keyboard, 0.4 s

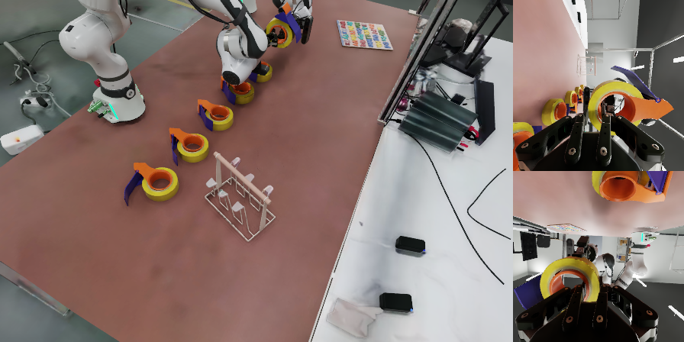R 96 621 1196, 42 -1 91, -91 8 42, 28. L 142 659 1200, -42 -2 -91, 0 -100 2, 30. Camera 873, 5 80 60, 100 -6 0

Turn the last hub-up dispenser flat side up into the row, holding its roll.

R> x28 L> a1 s1 x29
